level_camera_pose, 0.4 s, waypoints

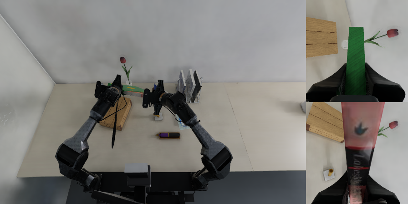R 3 674 456, -41 70 59, 12 -59 80, 17. L -185 705 523, -4 71 70, 25 -67 69, 26. Camera 1043, 1 85 53, 100 -1 0
R501669364459570559512441580017 L454676381496571570525433569026

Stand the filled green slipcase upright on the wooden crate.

R500670362459565564519437576000 L454676380496571570526433570000
